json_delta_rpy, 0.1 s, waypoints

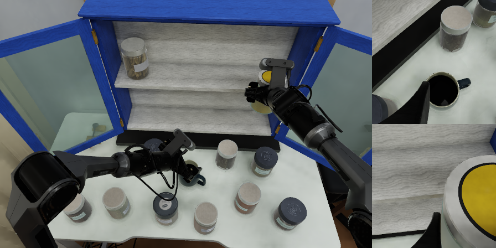R 445 -214 451, 80 -9 -60, -12 -99 0, 77. L 337 11 237, 49 -53 -69, -75 -67 -1, 99. Camera -90 4 965, 62 2 -79, 4 -100 0

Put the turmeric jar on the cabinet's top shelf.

{"right": {"position": {"x": 50.3, "y": -8.1, "z": 20.0}, "rotation": {"roll": -1.1, "pitch": 0.1, "yaw": -1.5}, "grip": 0.51}, "left": {"position": {"x": -49.6, "y": -11.9, "z": -30.0}, "rotation": {"roll": -2.2, "pitch": 0.1, "yaw": -8.3}}}
